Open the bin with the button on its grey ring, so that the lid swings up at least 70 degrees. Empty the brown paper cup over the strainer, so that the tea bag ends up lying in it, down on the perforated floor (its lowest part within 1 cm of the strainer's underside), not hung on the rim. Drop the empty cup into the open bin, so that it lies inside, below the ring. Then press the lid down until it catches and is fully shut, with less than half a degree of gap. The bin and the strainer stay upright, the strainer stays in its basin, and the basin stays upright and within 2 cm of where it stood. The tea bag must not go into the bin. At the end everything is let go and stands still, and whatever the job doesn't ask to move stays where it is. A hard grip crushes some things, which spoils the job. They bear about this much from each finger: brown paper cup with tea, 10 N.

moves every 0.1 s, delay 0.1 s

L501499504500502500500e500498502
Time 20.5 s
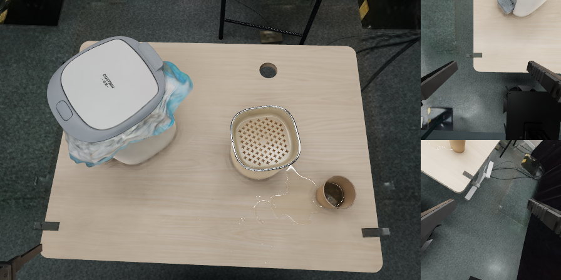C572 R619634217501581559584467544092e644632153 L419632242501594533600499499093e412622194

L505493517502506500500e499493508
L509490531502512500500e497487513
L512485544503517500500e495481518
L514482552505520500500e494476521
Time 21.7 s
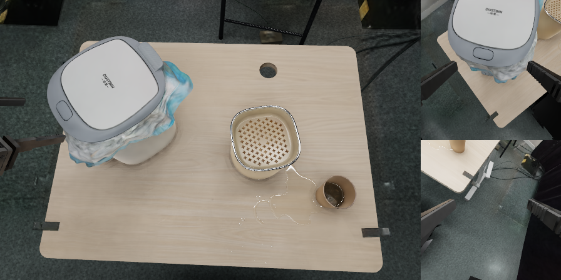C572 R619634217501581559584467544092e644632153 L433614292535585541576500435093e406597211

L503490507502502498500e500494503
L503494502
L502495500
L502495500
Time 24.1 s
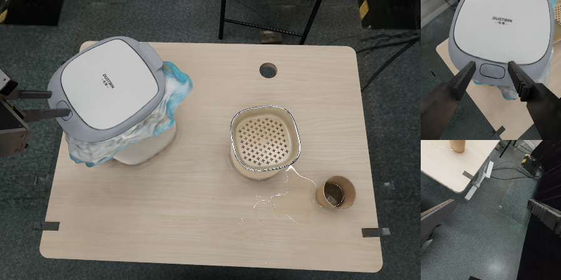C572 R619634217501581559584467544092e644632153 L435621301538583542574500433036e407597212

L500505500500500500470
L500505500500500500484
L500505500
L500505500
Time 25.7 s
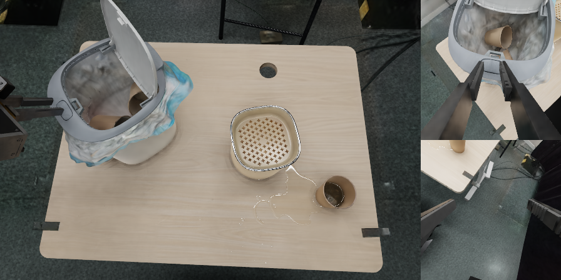C572 R619634217501581559584467544092e644632153 L434620300538583542574500433027e406597211

L496487497501500500540
L496488498500500500531
L498493499500500500518
L500498500500500500505
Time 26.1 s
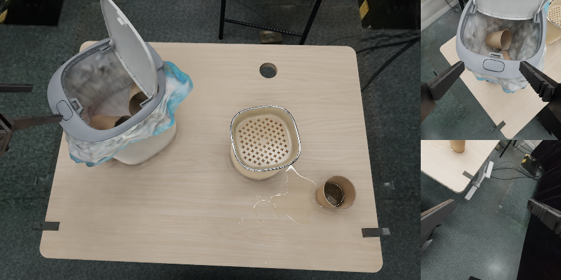C572 R619634217501581559584467544092e644632153 L432615299538582543574500433076e405595212

hold
hold
R498501502500499501500e499501500
R491502507500496503500e495503499
R481503514500491506500e489505499
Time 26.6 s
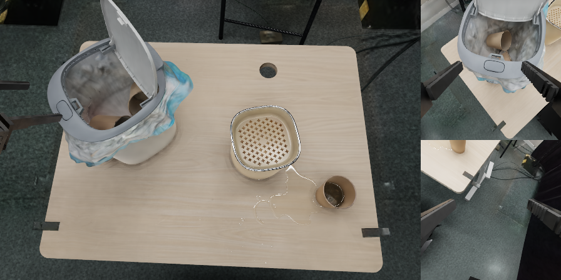C572 R618634217500581559583468545092e643632152 L432614299538582543574501433078e405595212

R473505521500487509500e484507498
R468507526501486511500e480509497
R464508530502485513500e476510495
R462509533504486516500e473510494
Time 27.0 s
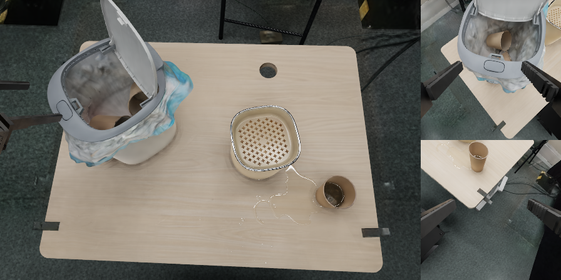C572 R607637228477578558576478561092e636636151 L432614299538582543574501433078e405595212

R462510534506488518500e470510491
R464514536507490518500e468510490
R468517536507493518500e467508490
R472521533508497517500e467507489
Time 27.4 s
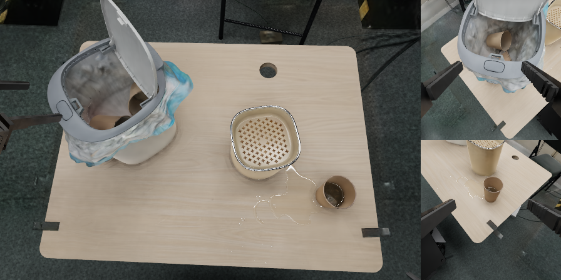C572 R592642244448563559568489572092e623640148 L432614299538582543574501433078e405595212

R477526530507501515500e469505487
R481531526505503513500e470503489
R485535521504504511500e473502490
R487535515502505509500e477501490
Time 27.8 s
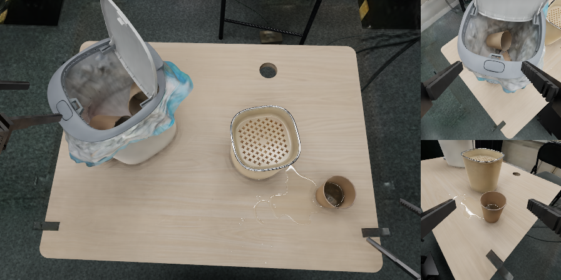C572 R583654256438544565570496571092e610642143 L432614299538582543574501433078e405595212

R489530510501506506500e481500491
R492523505500504504500e486500493
R495515502500502502500e492500497
R498506501e496500498
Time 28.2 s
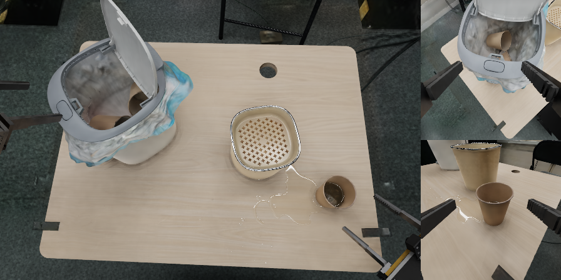C572 R578666260439538569575501566092e602642140 L432614299538582543574501433078e405595212

hold
hold
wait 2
R497503504
R495506508
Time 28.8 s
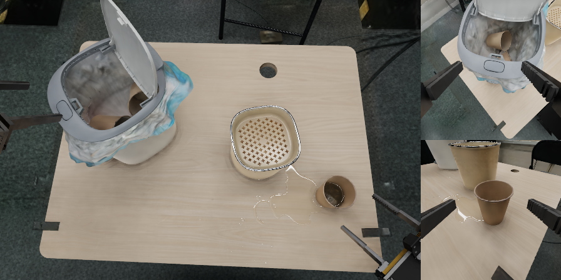C572 R578666260439538570575500566092e602642140 L432614299538582543574501433078e405595212

R494507509500500500495
R494507509500500500495
R493506509500500500495
R493506509500500500495
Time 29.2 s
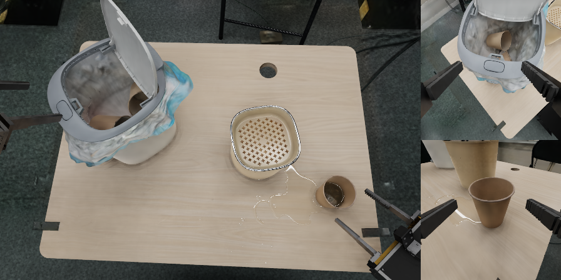C572 R577670264439537570576501565089e601642143 L432614299538582543574501433078e405595212

R493506509500500500495
R493505509
R492505509500500500495
R492505509500500500495
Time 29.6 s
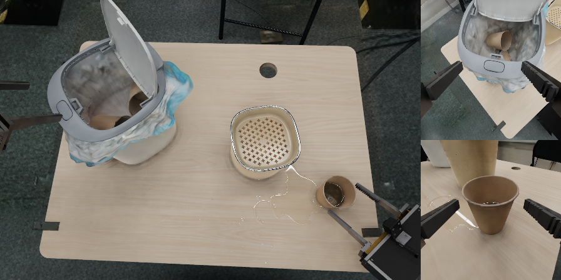C572 R573673268439538570576501565083e599641146 L432614299538582543574501433078e405595212

R495502505
R495502504500500500495
R494503506
R495502506
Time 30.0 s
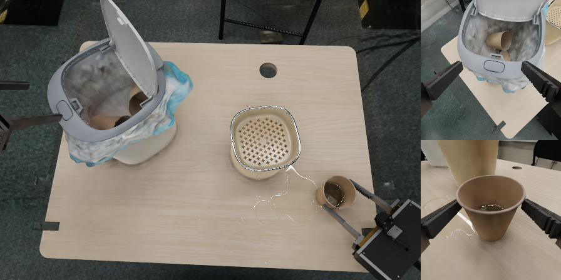C572 R571674271439538570576501565077e598641149 L432614299538582543574501433078e405595212

R498501503500500500495
R500500501500500500495
R500500500500500500495
R500500500500500500495
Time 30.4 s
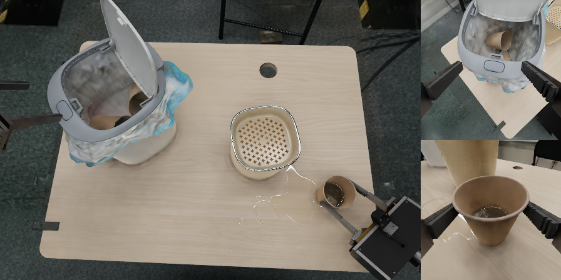C572 R570674272439538570576501565072e598640150 L432614299538582543574501433078e405595212

R500500500500500500495
R500500500500500500495
R500500500500500500495
R500500500500500500495
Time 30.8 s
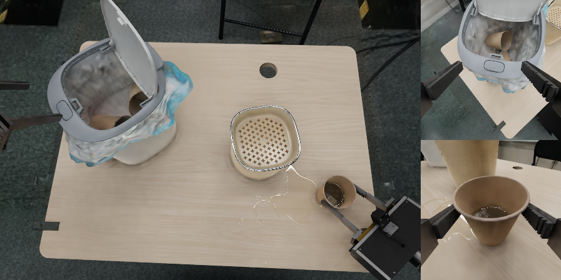C572 R570674272439538570576501565066e598640150 L432614299538582543574501433078e405595212

R500500500500500500495
R500500500500500500495
R500500500500500500495
R500494500500500500508
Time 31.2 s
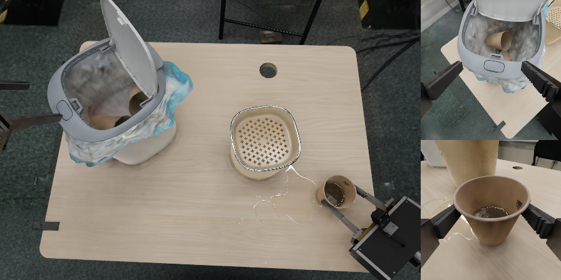C572 R570674272439538570576501565065e598640150 L432614299538582543574501433078e405595212

R500489500
R500487500
R500486500
R500487500
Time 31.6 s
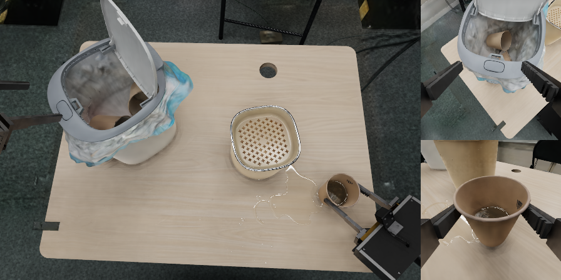C572 R570670272440538570576501565065e598640150 L432614299538582543574501433078e405595212

R500487500
R500492500
R500498500
hold
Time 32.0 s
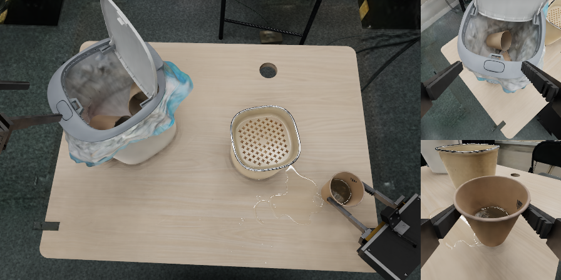C572 R570666272440538570576500565065e598640150 L432614299538582543574501433078e405595212

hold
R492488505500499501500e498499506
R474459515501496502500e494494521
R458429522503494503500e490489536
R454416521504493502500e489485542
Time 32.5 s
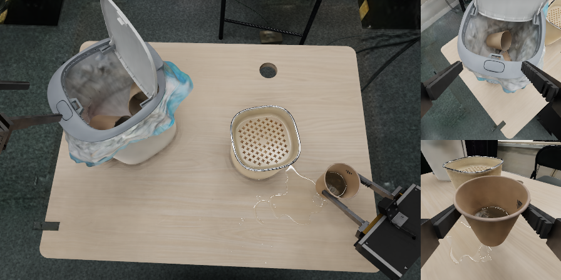C572 R563654277436536568574502568065e596638156 L432614299538582543574501433078e405595212

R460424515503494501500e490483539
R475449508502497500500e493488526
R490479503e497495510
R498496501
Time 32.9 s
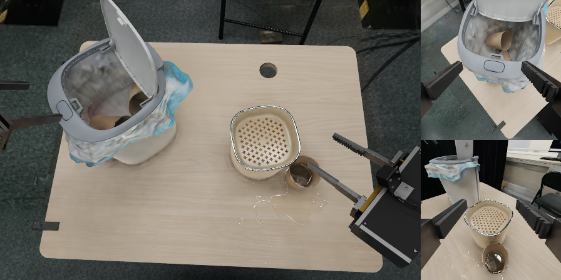C572 R548627283431532565569500573063e593633169 L432614299538582543574501433078e405595212

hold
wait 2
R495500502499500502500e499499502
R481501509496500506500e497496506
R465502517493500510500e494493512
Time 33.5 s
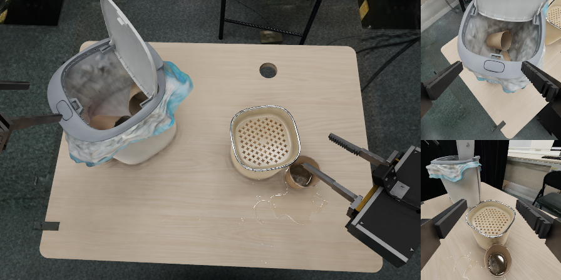C572 R546628283430532564568503573063e592632170 L432614299538582543574501433078e405595212

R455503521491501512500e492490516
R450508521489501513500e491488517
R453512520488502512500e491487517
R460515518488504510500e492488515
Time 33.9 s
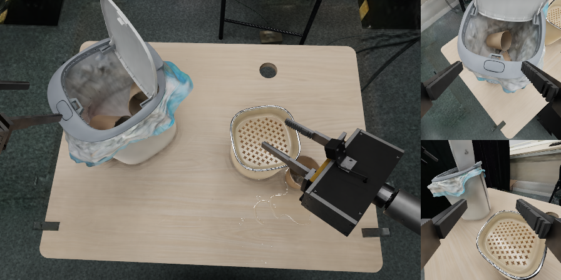C572 R528631293426528561567526569063e590628177 L432614299538582543574501433078e405595212

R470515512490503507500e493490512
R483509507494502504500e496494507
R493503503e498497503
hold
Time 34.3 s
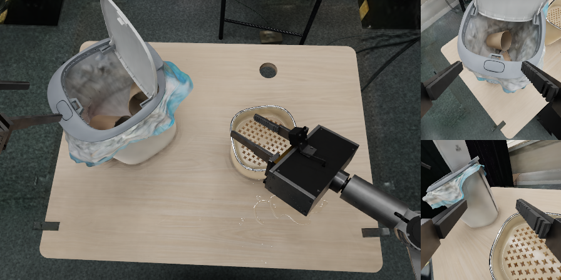C572 R517636297426528561566541563063e587625181 L432614299538582543574501433078e405595212

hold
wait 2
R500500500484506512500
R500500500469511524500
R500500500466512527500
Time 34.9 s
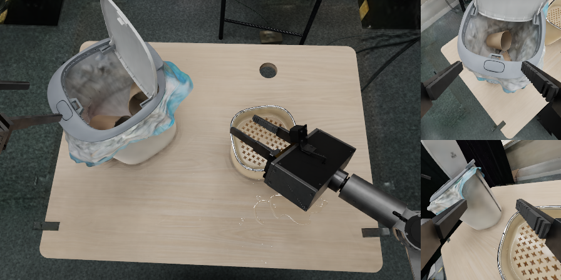C572 R517636298426528561565553555063e587624181 L432614299538582543574501433078e405595212

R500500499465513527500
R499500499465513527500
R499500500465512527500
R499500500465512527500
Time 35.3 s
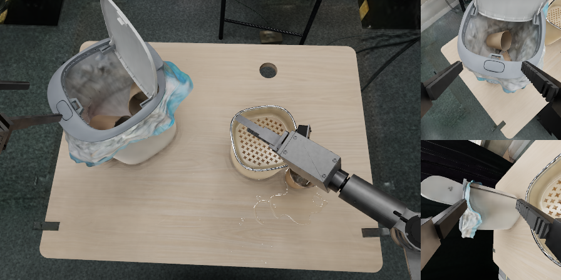C572 R517636298426527561532595496063e581623180 L432614299538582543574501433078e405595212

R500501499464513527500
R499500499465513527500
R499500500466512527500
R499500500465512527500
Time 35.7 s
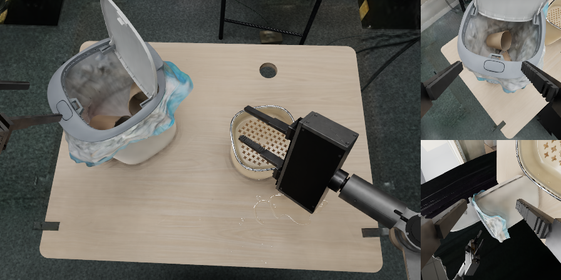C572 R517636298426527561485582445063e577620180 L432614299538582543574501433078e405595212

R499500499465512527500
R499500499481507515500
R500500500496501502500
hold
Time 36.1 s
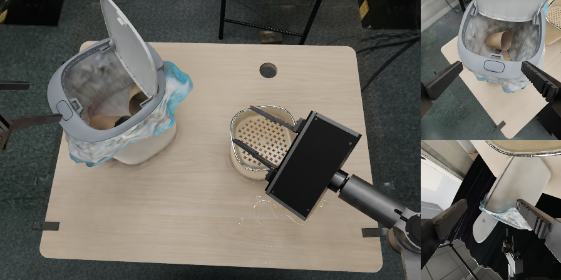C572 R516636298426528561456548424063e574619180 L432614299538582543574501433078e405595212

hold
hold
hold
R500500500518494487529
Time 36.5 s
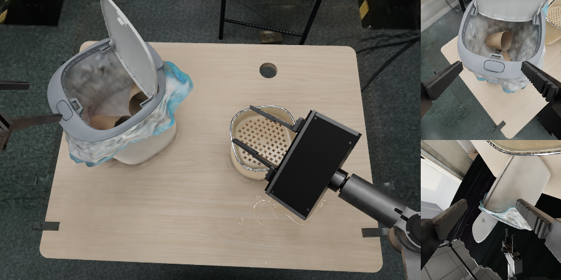C572 R516635298425528561456548424063e574619180 L432614299538582543574501433078e405595212

R500500500536487473529
R500500500540486469519
R501500500540486469506
R501501500539486470500
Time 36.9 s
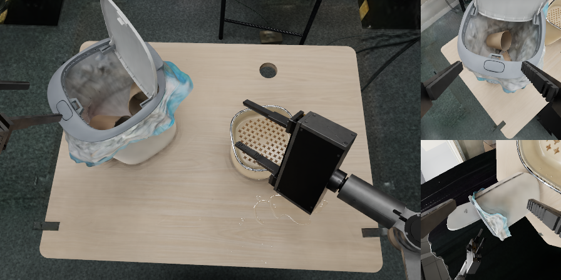C572 R515635297425527560496589455092e577621180 L432614299538582543574501433078e405595212

R501501501540486470500
R501501500540486469500
R501500500539486469500
R500500501539485469500
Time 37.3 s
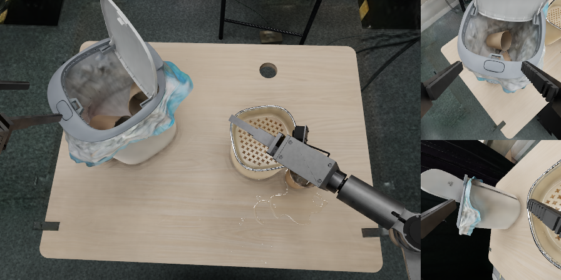C572 R515636297425527560546587517092e582623180 L432614299538582543574501433078e405595212

R500500501540485469500
R501500500522492483500
R501500500504499497500
hold
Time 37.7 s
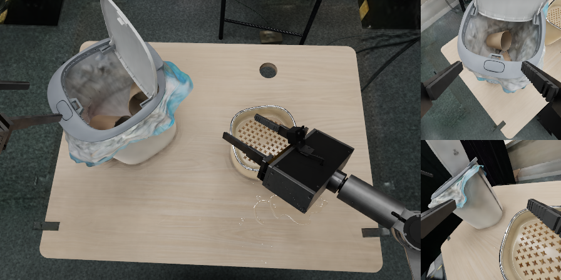C572 R516636297425528560565551556092e587624181 L432614299538582543574501433078e405595212

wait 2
R511504499502500498500e506504497
R538514494507499493500e520515488
R565526483513498486500e535525476
R577531470517496480500e545530465
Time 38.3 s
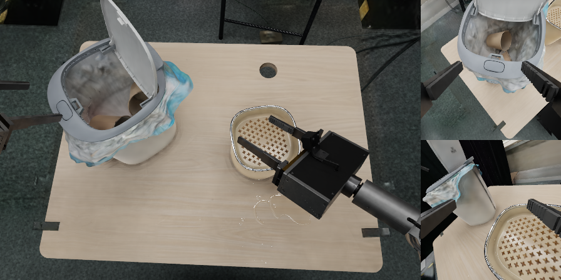C572 R527639295427528562568541561092e592628177 L432614299538582543574501433078e405595212

R572532458516493478500e548526460
R556526458513492481500e542518464
R533517470508494487500e527510475
R513509488503498495500e511503490
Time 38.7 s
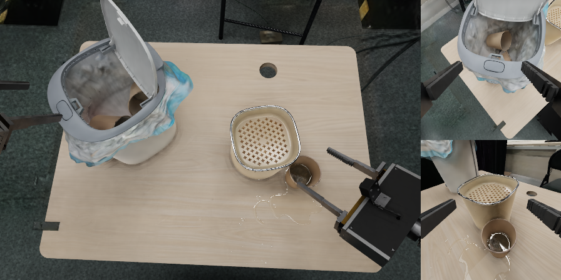C572 R553650279431536562569506573092e609638163 L432614299538582543574501433078e405595212

R503502498
hold
hold
hold
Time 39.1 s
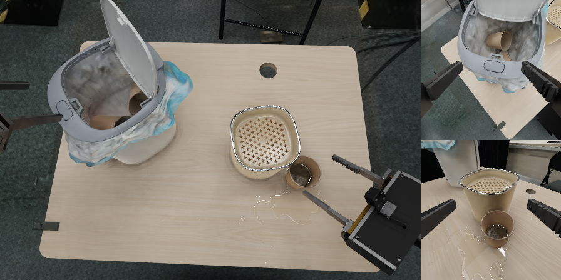C572 R555651277430537562567504574092e611639159 L432614299538582543574501433078e405595212

R505510497e502501497
R518534491501499499500e506504487
R529550485501499498500e508505481
R525541487e507504484
R510517494e503501493
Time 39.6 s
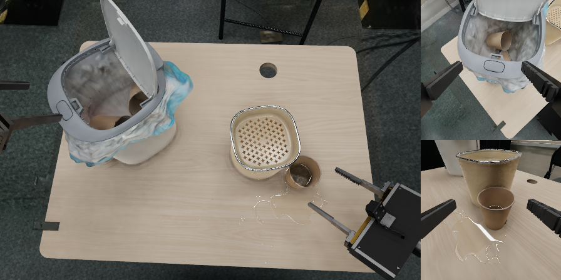C572 R562666272430537561566501575092e613640155 L432614299538582543574501433078e405595212

R503503499
hold
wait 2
R496502504
R493503508
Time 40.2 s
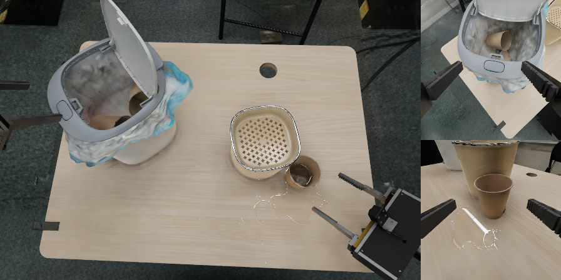C572 R564669271430538561566501575092e614640153 L432614299538582543574501433078e405595212

R491503509
R491503509
R492503508500500500495
R492503508500500500495
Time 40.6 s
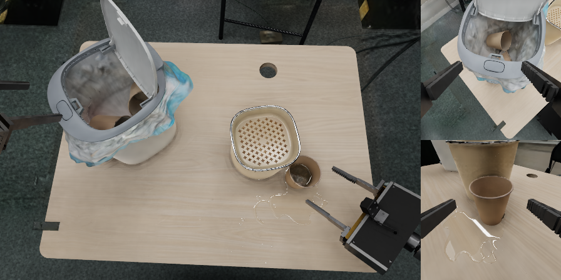C572 R561670275431537562567501574091e611640157 L432614299538582543574501433078e405595212

R491504508500500500495
R491504509500500500495
R491504508500500500495
R491504508
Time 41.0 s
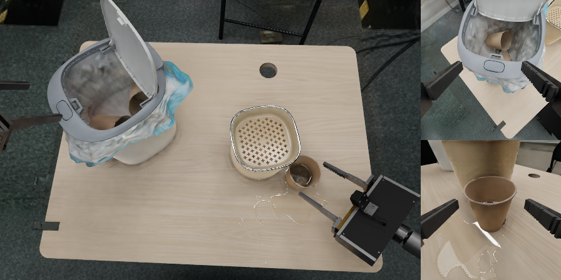C572 R557672279431537562567502574085e609638161 L432614299538582543574501433078e405595212

R491504508500500500495
R492504508501500500495
R491504507501500500495
R491504507
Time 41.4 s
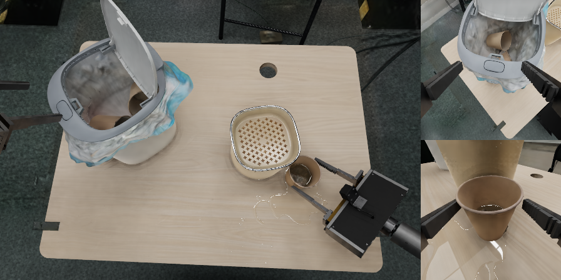C572 R554674282431537562567501575080e607637164 L432614299538582543574501433078e405595212

R495502504
R499500501500500500495
R500500501500500500495
R500500500500500500495
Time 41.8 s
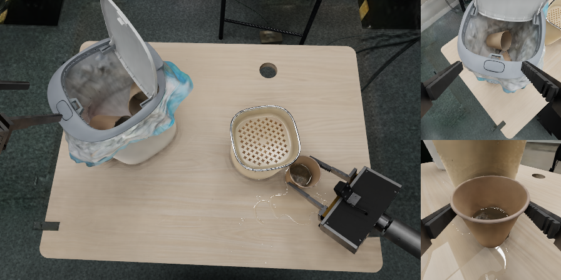C572 R552675284431537562567501574074e606637166 L432614299538582543574501433078e405595212

R500500500500500500495
R500500500500500500495
R500500500500500500495
R500500500500500500495
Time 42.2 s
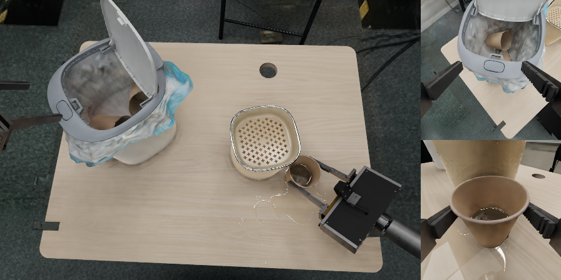C572 R552675284431537562567501575068e606637166 L432614299538582543574501433078e405595212

R500500500500500500495
R500500500500500500495
R500500500500500500495
R500500500500500500495
